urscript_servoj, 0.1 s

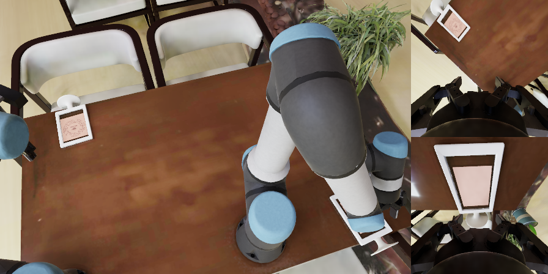R joints -286 -89 148 -162 -115 -112, -71 -640 60, -46 -7 -89, 6 -100 6, 85. L joints -205 -117 116 -88 -91 18, 321 285 303, -2 0 -100, -68 -74 2, 85. Camera -188 -54 976, 51 -16 -84, -29 -96 0
servoj([-4.9979, -1.5518, 2.5823, -2.8233, -2.0047, -1.9461]) # right
rq_move(0) # right
servoj([-3.5707, -2.0400, 2.0279, -1.5373, -1.5881, 0.3155]) # left
rq_move(0) # left

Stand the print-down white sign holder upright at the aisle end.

servoj([-5.0569, -1.5282, 2.6145, -2.8895, -2.0251, -2.0427]) # right
